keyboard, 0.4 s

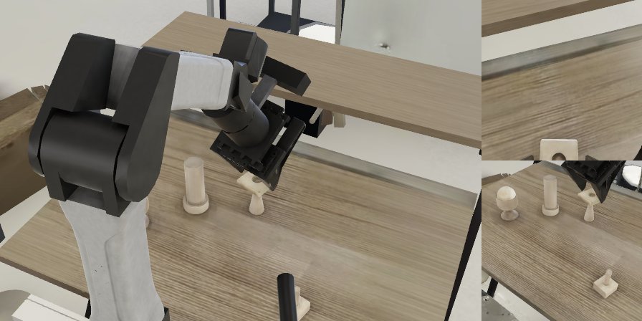R 23 620 697, 38 82 43, 75 0 -66, 60. Camera 696, 0 65 76, 100 0 0

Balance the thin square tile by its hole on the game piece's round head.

> a19 r44 s24 i2 l1 x1
